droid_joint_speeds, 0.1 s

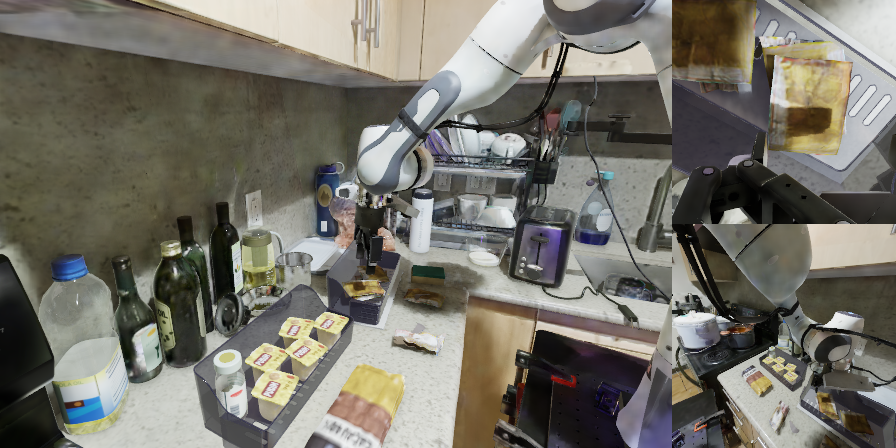R joints -25 25 10 -118 -3 145 -61, 587 -153 108, 6 3 -100, -72 70 -2, 87. Camera 200 578 487, 52 -80 -31, -84 -55 1

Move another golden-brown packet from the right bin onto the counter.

[0.14, 0.29, -0.14, 0.13, -0.08, 0.16, 0.15, 0.00]
